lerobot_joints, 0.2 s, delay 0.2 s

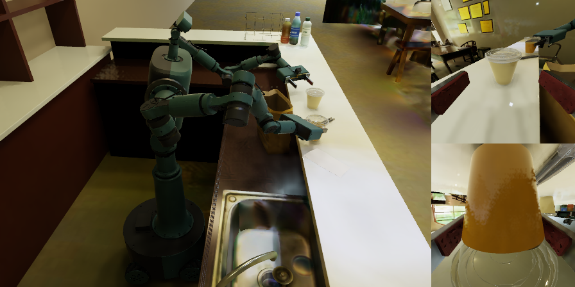R joints 33 58 121 103 145 36 -28, 702 -248 476, 82 49 -30, -52 86 0, 76. L joints -153 -91 101 -63 -79 69 61, 765 139 488, 28 -95 -15, -96 -28 -1, 86. Base. Camera 233 -1274 1112, 5 82 -56, 100 -6 0
{"right_j1.pos": 33.4, "right_j2.pos": 58.3, "right_j3.pos": 121.5, "right_j4.pos": 103.1, "right_j5.pos": 144.7, "right_j6.pos": 36.3, "right_j7.pos": -27.7, "right_grip.pos": 88, "left_j1.pos": -152.7, "left_j2.pos": -90.7, "left_j3.pos": 100.6, "left_j4.pos": -63.1, "left_j5.pos": -78.7, "left_j6.pos": 69.4, "left_j7.pos": 61.1, "left_grip.pos": 100, "forward.pos": 0.0, "left.pos": 0.0, "turn_left.pos": 0.0}

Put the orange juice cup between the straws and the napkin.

{"right_j1.pos": 30.7, "right_j2.pos": 57.7, "right_j3.pos": 121.9, "right_j4.pos": 101.9, "right_j5.pos": 142.4, "right_j6.pos": 37.0, "right_j7.pos": -27.1, "right_grip.pos": 83, "left_j1.pos": -152.7, "left_j2.pos": -90.7, "left_j3.pos": 100.6, "left_j4.pos": -63.1, "left_j5.pos": -78.7, "left_j6.pos": 69.4, "left_j7.pos": 61.1, "left_grip.pos": 100, "forward.pos": 0.0, "left.pos": 0.0, "turn_left.pos": 0.0}
